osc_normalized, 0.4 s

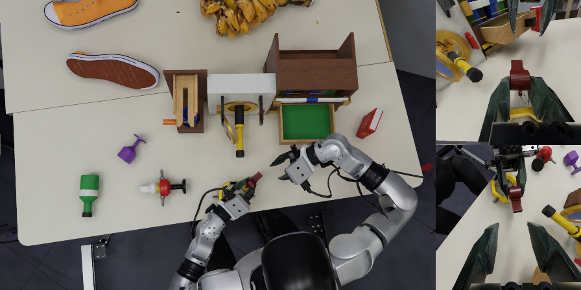R 233 -67 104, -11 72 -69, 88 39 26, 38. L 220 7 65, 56 -80 -21, -83 -51 -23, 22. Camera 140 118 1106, 19 -4 -98, -21 -98 0

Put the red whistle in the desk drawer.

[0.005, 0.065, -0.024, -0.040, 0.015, 0.161, 0.04, -0.001, 0.002, -0.002, 0.000, 0.002, 0.006, 0.85]
